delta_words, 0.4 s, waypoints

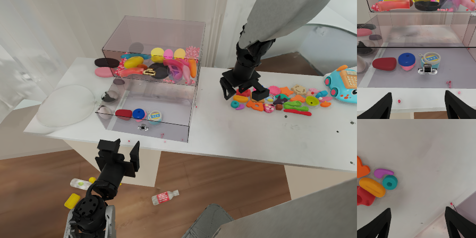R 195 467 431, -1 100 3, -89 1 -45, 63. L -159 495 247, 17 25 95, 99 0 -17, 61. Base. Head -45 55. Camera 597, 0 82 57, 100 0 0

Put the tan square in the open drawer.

R right 117 down 23 away 71 tipaway 1 cw 26 open 1 L right 0 tipaway 0 open 1 B500500500 E501500
